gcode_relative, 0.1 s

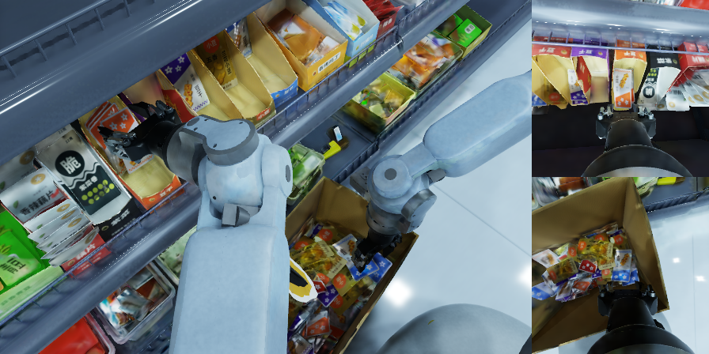R 310 -107 295, -10 1 -99, -22 -98 1, 66. L 697 161 667, 92 11 -37, -11 99 2, 57. Camera 228 291 1179, 38 -37 -85, -69 -72 0

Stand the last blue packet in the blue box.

T1 G91 G1 X0.0 Y0.0 Z0.0 A0.0 B0.0 C0.0 S66.2
T2 G91 G1 X0.8 Y-3.1 Z-1.0 A0.1 B0.1 C0.3 S51.6
